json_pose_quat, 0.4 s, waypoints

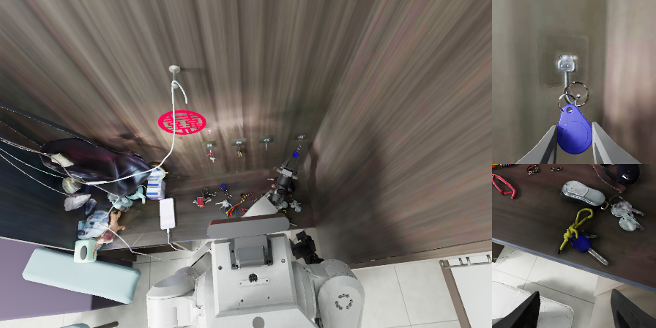R 208 -232 100, 71 23 -66, 31 -95 0, 59. L 547 -253 295, 82 -51 27, -53 -85 1, 29. Camera 35 7 1520, 38 -3 -93, -10 -99 -1
{"right": {"position": [0.208, -0.232, 0.100], "rotation": [0.064, -0.901, -0.141, -0.405], "gripper": 0.059}, "left": {"position": [0.547, -0.253, 0.295], "rotation": [0.222, 0.581, -0.162, 0.766], "gripper": 0.029}}

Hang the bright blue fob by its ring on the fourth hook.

{"right": {"gripper": 0.060}, "left": {"position": [0.564, -0.264, 0.286], "rotation": [0.223, 0.580, -0.161, 0.767], "gripper": 0.013}}
